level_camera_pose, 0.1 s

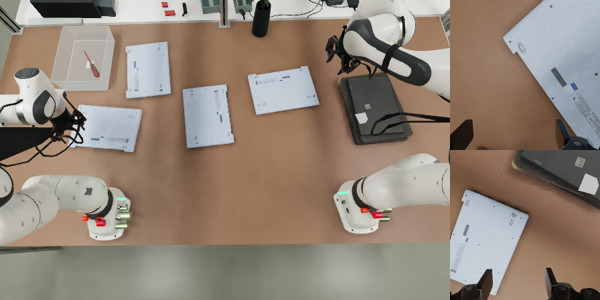R 408 880 616, 0 100 0, 54 0 -84, 62. L -649 1057 406, -4 97 -26, 63 22 74, 89. Camera 1221, -1 95 31, 100 1 0
R602720404500600500554500416062 L338764351496597474563522574089

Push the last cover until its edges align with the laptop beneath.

L333772349495596473576521562088
